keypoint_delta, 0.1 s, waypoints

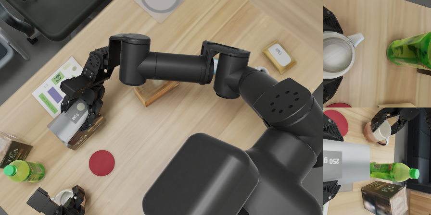R -275 961 183, -45 65 -61, -80 0 60, 69. L -305 1057 -57, -33 91 26, 61 0 79, 79. Camera 1109, 0 97 23, 100 0 0

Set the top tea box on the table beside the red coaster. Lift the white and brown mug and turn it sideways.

R500496500494499505506499496 L500496500475501466526500531
